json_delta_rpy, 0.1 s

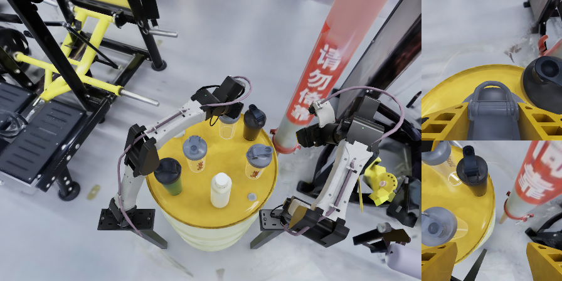R 222 -336 306, 57 26 -78, 40 -92 -2, 66. L 399 -97 213, 60 -33 -73, -51 -86 -3, 42. Camera -199 -17 986, 49 0 -87, 0 -100 0

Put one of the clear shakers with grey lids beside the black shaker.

{"right": {"grip": 0.71}, "left": {"grip": 0.40}}
